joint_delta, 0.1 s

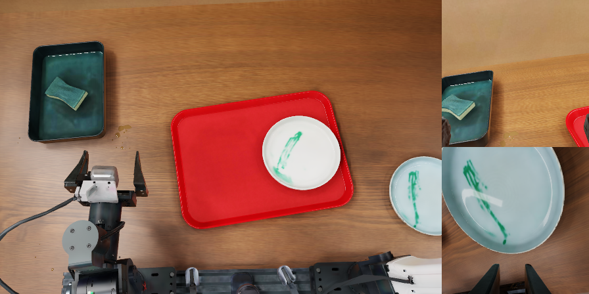R joints -75 101 73 -78 -18 -41, 112 -483 119, 23 32 -92, -55 -73 -40, 20. L joints 6 1 0 -5 8 7, 242 258 185, 100 -2 -9, -3 -100 -9, 97. Camera 41 43 888, 30 0 -95, -3 -100 -1

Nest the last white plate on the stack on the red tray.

R472575580478509434502
